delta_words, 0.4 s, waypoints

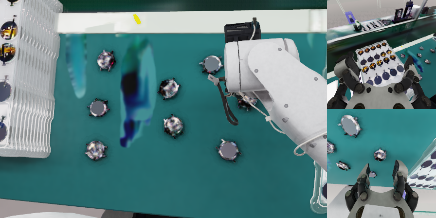R 43 787 169, -1 100 7, 100 0 5, 67. L -606 509 206, 44 27 86, 89 0 -45, 121. Camera 859, -18 97 16, 98 19 0

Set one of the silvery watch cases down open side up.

R left 8 down 34 near 4 tipnear 4 cw 1 close 1
